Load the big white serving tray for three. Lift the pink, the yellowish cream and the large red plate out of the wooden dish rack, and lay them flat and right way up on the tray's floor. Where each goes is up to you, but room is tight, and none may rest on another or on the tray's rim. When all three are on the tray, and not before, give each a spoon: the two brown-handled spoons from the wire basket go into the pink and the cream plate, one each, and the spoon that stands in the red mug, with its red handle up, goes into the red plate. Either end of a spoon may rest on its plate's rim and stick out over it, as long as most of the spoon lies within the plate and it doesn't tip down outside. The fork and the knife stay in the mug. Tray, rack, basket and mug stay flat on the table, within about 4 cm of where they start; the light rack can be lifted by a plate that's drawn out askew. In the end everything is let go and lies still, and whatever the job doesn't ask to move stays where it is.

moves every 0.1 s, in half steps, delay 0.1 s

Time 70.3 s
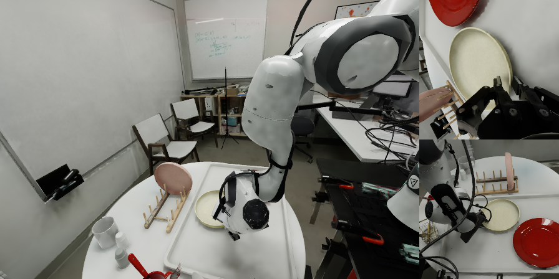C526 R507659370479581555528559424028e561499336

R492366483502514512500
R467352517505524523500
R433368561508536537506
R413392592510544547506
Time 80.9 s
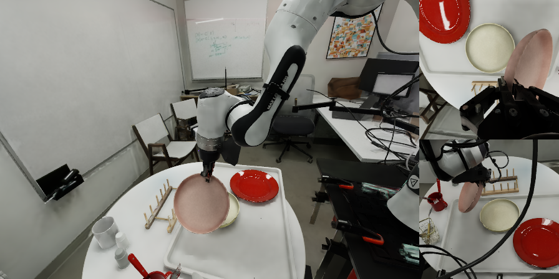C526 R499611377491600504475502403012e590471367

R617628451427478503490
R605636456429480504490
R599642457429482504490
R599644455429482503490
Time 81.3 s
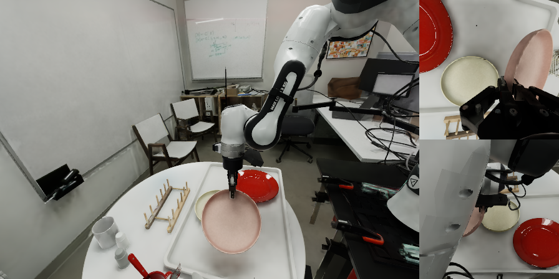C526 R521630370497595470490470405012e601483387

R581640459437486501490
R561636467443490502490
R524624477462498502490
R501614485476502501490
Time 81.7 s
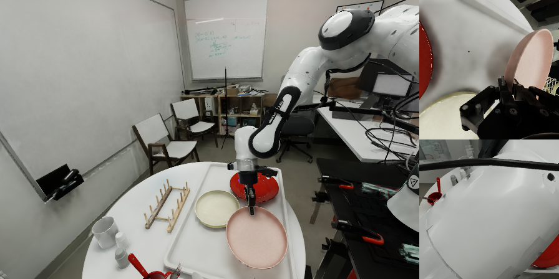C526 R535648365501583445499445417012e609503401

R491594494487506499490
R489576498493506497490
R495554503497504496490
R497538507501504494490
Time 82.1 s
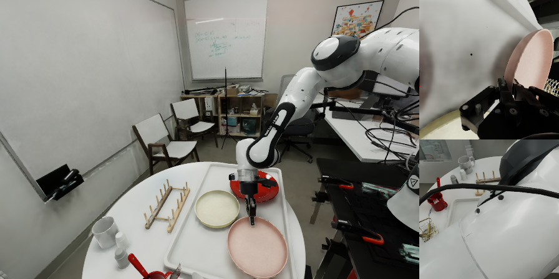C526 R533658363499580440500440420012e610515404

R502528508501504494490
R506524507501504494490
R508522507501504494490
R509522506501504494490
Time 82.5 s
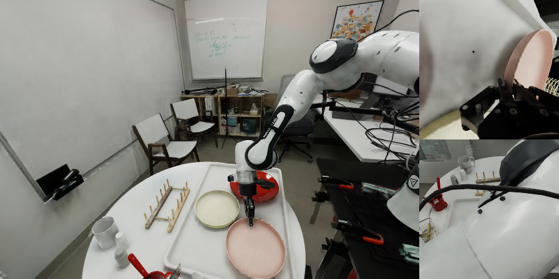C526 R533659364499580440500440420012e608516403

R507520503501504494490
R502514502
R500508500
hold
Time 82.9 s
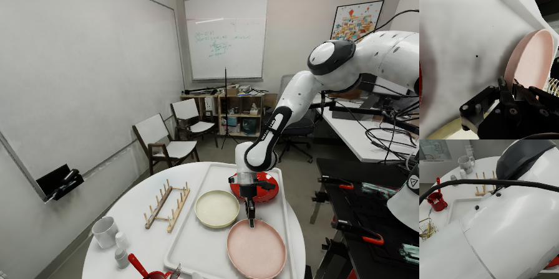C526 R534661364500580441497441420012e607517403

hold
hold
hold
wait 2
R500498500500500500514
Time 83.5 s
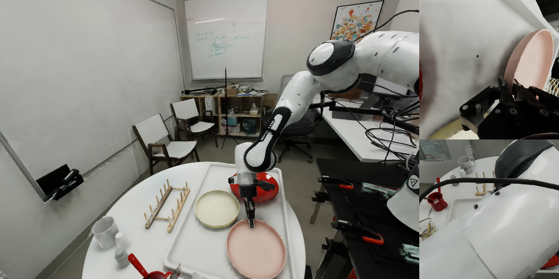C526 R534662364501580441497441420012e606517402

R500498500500500500514
R500498500500500500514
R500498500500500500506
hold
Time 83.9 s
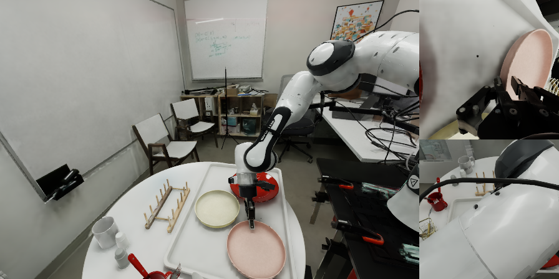C526 R534662364501580441497441420026e606517403

hold
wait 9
R501484514
R500472529
R500430541
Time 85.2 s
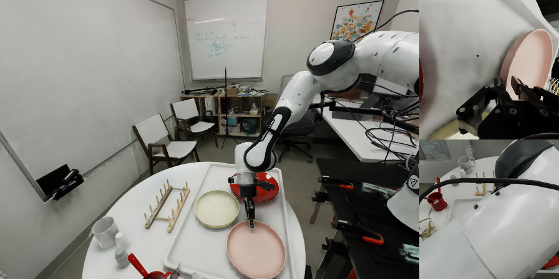C526 R533661365500581441497441419026e607515403

R504390548
R499364504511492496500
R497352456523484493500
R494370391536478486509
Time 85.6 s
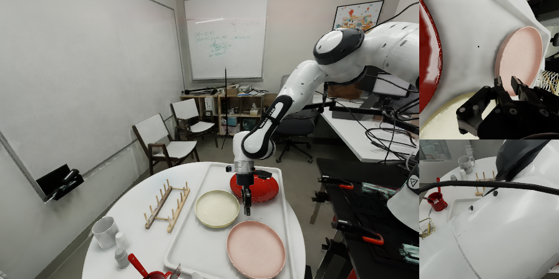C526 R530646369499582442499442418026e607505400

R489392351547474482509
R485412338558472482512
R481420339562472485505
R479426351565474487509
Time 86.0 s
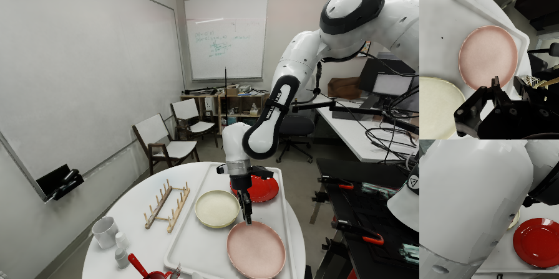C526 R525631342514590459507458410041e595486384

R476430364563476491505
R471442369560478494506
R469452370556480493500
R465478379546484495500
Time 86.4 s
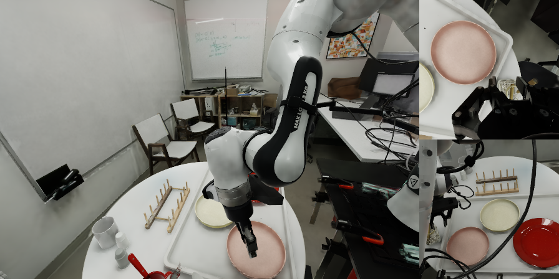C526 R522622315522596486518482403047e581474358

R456498385538488496500
R458514417528494498500
R462522443522496497500
R471524477514500499500
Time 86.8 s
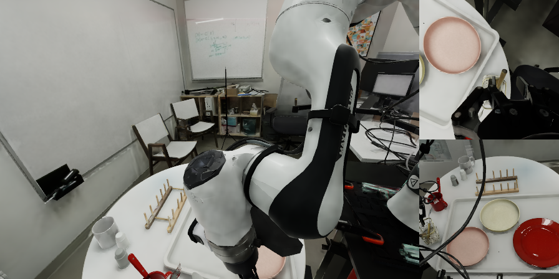C526 R518620296524597502524496403047e575473342

R476524501510502500500
R482520514508502500500
R485516515508502500500
R488512511506500501500
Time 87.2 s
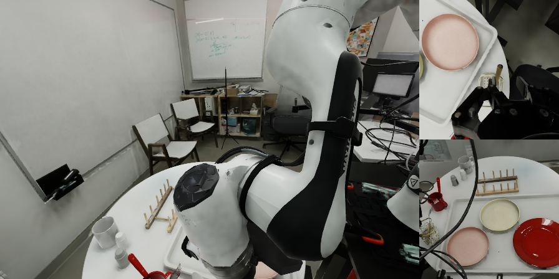C526 R517622296525597503524497403047e573475339

R489510506506500501500
R493508504
R494508501
R498504500
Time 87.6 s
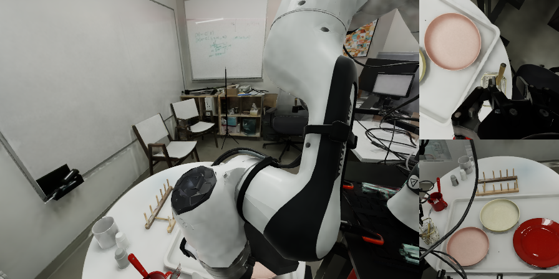C526 R515623297524597506524500403047e572476339

hold
hold
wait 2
R505518503500502500500
R508536507500504500500
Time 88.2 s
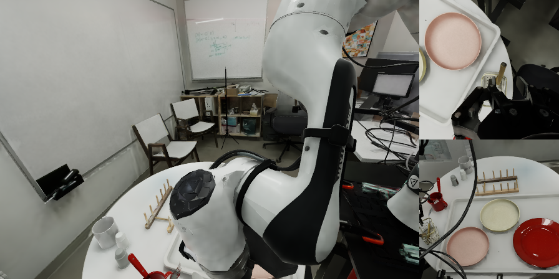C526 R515623297524597506524500403047e571478338

R513560505
R515578501
R511578496
R509570492
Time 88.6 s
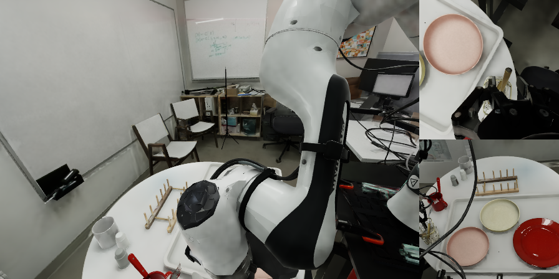C526 R518632299526596508523501403047e569481338

R502546489
R496524491
R492510489
R490502492
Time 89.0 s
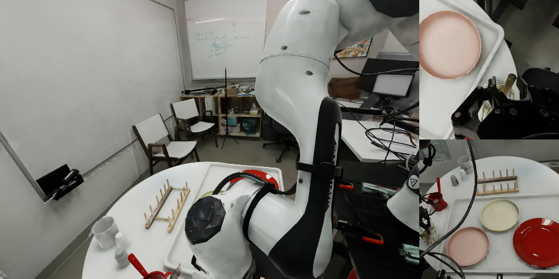C526 R520637299527596507523501403047e567485337

R492502491496502503460
R494502491496502503460
R496502493496502503460
R499504494498502502465
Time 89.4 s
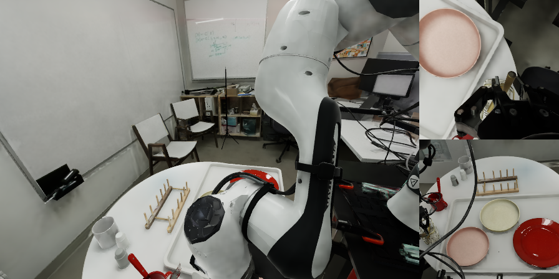C526 R518637298525597506522500402021e567485337

R502502498498500500475
R504502499500500500484
R504502499500500500486
R504502499500500500487
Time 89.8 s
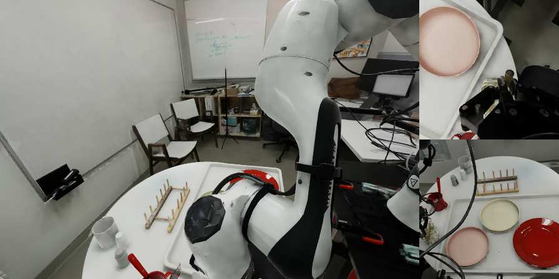C526 R518638298525597506522500402014e567484337

R504502499500500500487
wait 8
R513482501
R523462503
R527422504
R528384508
R522352510
R521332514
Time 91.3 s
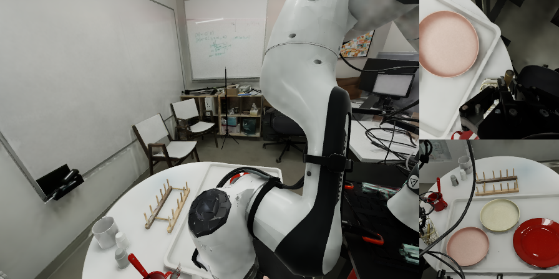C526 R519629297523597505521500402014e571478337

R524350517
R526374519501496496490
R528418517501496494490
R528450515498496492490
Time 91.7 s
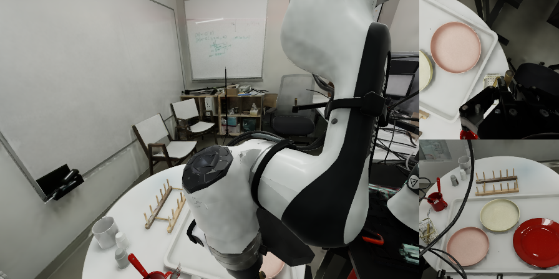C526 R519612297522597506520501402014e579468337

R525470513498496492490
R521478512498496492490
R519478510498496492490
R516478509499496494490
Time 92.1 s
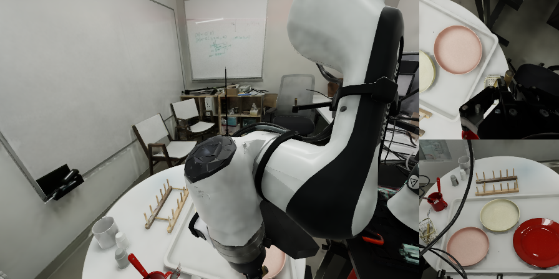C526 R521611298523597506520501402014e581465337

R512478508
R508482507
R505488503
R504496501
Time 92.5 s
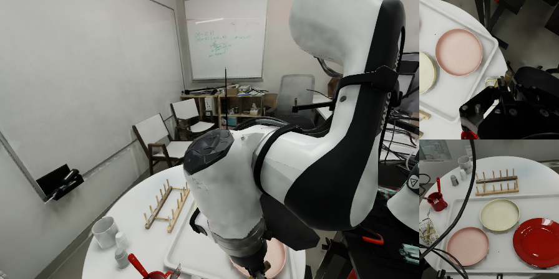C526 R522608299525597505522500402014e583464338

hold
hold
R498504498
R496502499
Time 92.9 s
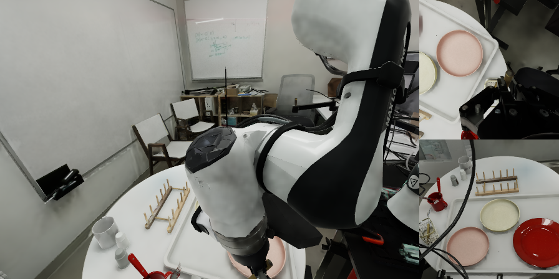C526 R523608299525597506522500402014e583463338

R496502499
R496502499
R496502499
R496502499
R496502499
R500508520497496505490
R507514542496490511490
R519528590492480522490
R532536634492470532490
R546548664487458537490
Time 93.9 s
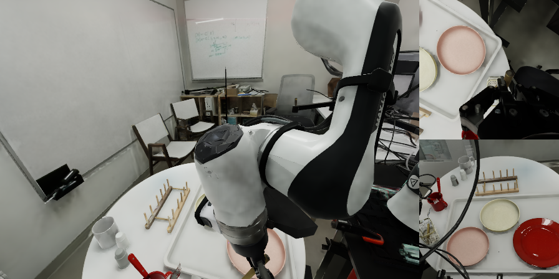C526 R523611308517598503529498404014e585463342

R556554672484450540490
R558564660480440539490
R556572642475434538490
R547582617470428533490
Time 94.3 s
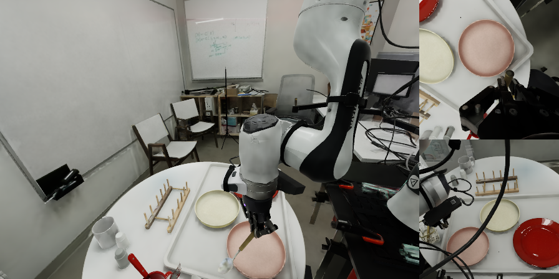C526 R530621336497600497554499416014e591464356

R539594598467424529490
R529604588465424528490
R517610582461422530490
R500616567461430530490
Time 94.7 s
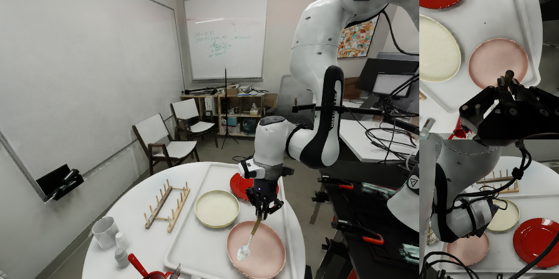C526 R540633354492598481581495442014e599476379

R490620561465436530490
R476618532474456524490
R466612503483474518490
R463592481490486510490
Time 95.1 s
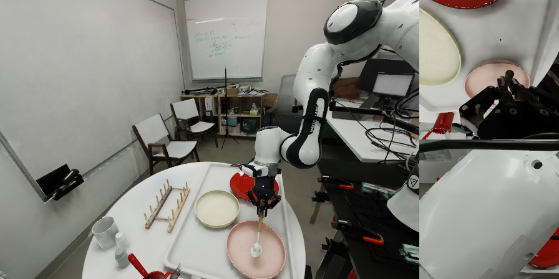C526 R542649365488593465593498463014e613497400

R468572476495490505490
R478548484500492502490
R488532492502492502490
R493520495504492501490
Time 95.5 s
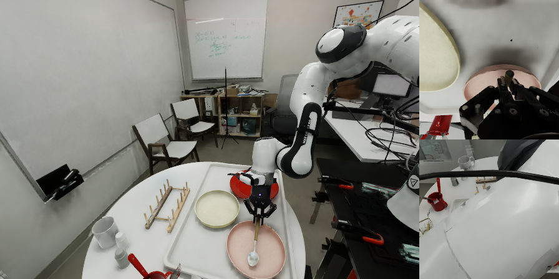C526 R539656363487592462594499465014e613507404

R495516497502494502490
R497514496502494502490
R499514494502494502490
R499514494
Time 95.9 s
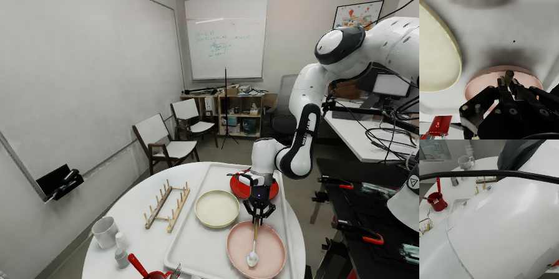C526 R539656363487592462594500466014e612508404

R499510494
R497506496
hold
hold
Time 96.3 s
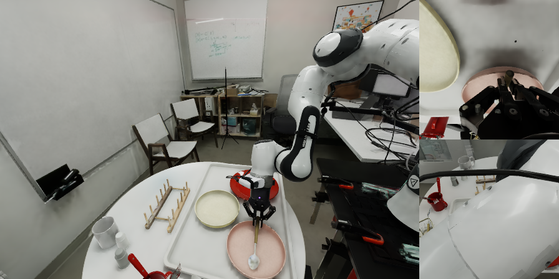C526 R539658362488592463595500468014e611509404

hold
hold
R500498500500502500517
R500498500500502500517
R500498500500502500517
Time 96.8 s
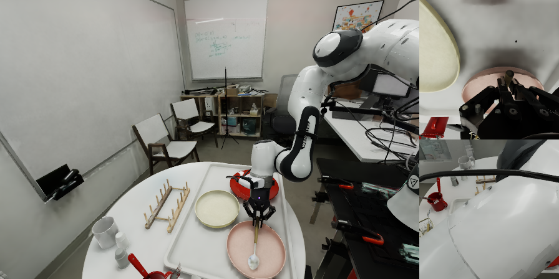C526 R539658362488592463595500468022e611509404

R500498500500502500508
hold
hold
hold
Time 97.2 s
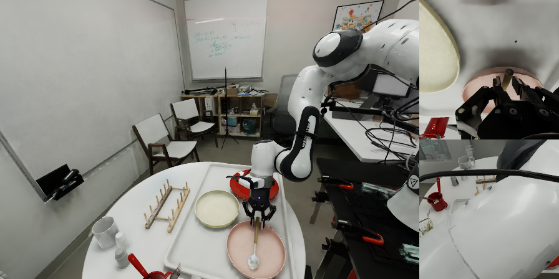C526 R539658362488592463595500468030e611509403

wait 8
R503474504
R503450505
R499410504500504498500
R496376501499510496500
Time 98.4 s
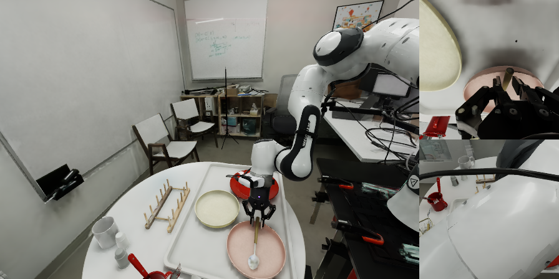C526 R537655363486592463594501467030e612506403

R470382465498534490506
R451400431498554482506
R428426399497570478510
R410444382499576476505
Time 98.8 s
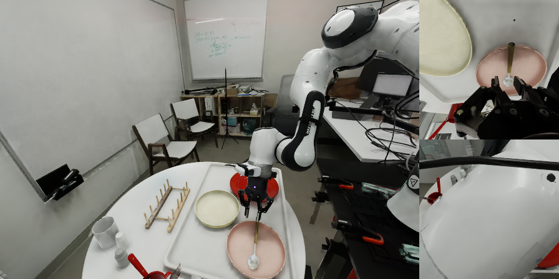C526 R529640355481591465584497446037e606495396

R402456383503580475510
R398460393505582474506
R398458403505584476509
R395458409506584478505
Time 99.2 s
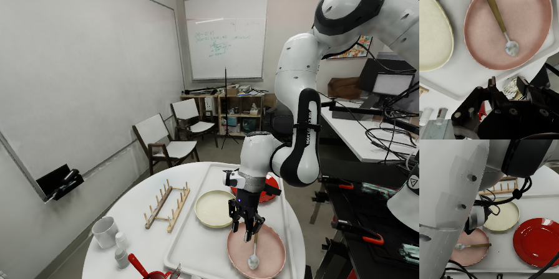C526 R514634334479593471554487417048e585485374

R394462414506586478509
R394466412504586479506
R400472414504582479508
R409478417502578479500
